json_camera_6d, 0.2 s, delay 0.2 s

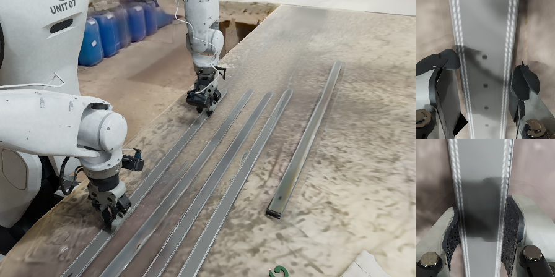R -213 186 798, 0 83 55, 93 21 -31, 30. L -7 -97 1229, 1 84 55, -93 -19 31, 31. Camera 606, 0 -84 -55
{"right": {"position": [-0.213, 0.186, 0.798], "rotation": [0.373, -0.511, 0.775, 0.928, 0.206, -0.310], "gripper": 0.030}, "left": {"position": [-0.007, -0.097, 1.229], "rotation": [-0.361, 0.516, -0.777, -0.933, -0.191, 0.306], "gripper": 0.031}}

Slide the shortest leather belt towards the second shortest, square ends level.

{"right": {"position": [-0.211, 0.192, 0.788], "rotation": [0.388, -0.500, 0.774, 0.921, 0.212, -0.326], "gripper": 0.023}, "left": {"position": [0.003, -0.089, 1.217], "rotation": [-0.372, 0.514, -0.773, -0.928, -0.198, 0.315], "gripper": 0.024}}
